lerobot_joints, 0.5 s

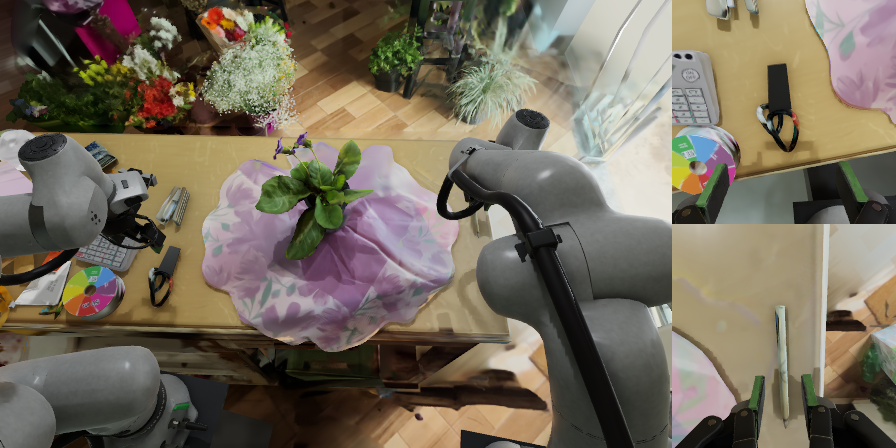R joints 35 41 -31 -103 30 137 -17, 646 -310 44, 1 0 -100, 13 -99 0, 31. L joints 20 -28 -1 -166 -1 137 24, 313 489 172, -1 0 -100, -5 -100 0, 86. Camera 11 -18 976, 47 9 -88, 18 -98 0
{"right_j1.pos": 35.2, "right_j2.pos": 41.5, "right_j3.pos": -30.9, "right_j4.pos": -103.1, "right_j5.pos": 29.7, "right_j6.pos": 136.7, "right_j7.pos": -16.9, "right_grip.pos": 36, "left_j1.pos": 19.6, "left_j2.pos": -28.4, "left_j3.pos": -1.2, "left_j4.pos": -165.5, "left_j5.pos": -0.8, "left_j6.pos": 137.0, "left_j7.pos": 24.1, "left_grip.pos": 100}

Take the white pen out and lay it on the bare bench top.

{"right_j1.pos": 42.0, "right_j2.pos": 21.6, "right_j3.pos": -38.8, "right_j4.pos": -117.1, "right_j5.pos": 18.5, "right_j6.pos": 132.9, "right_j7.pos": -13.1, "right_grip.pos": 100, "left_j1.pos": 19.6, "left_j2.pos": -28.4, "left_j3.pos": -1.2, "left_j4.pos": -165.5, "left_j5.pos": -0.8, "left_j6.pos": 137.0, "left_j7.pos": 24.1, "left_grip.pos": 100}
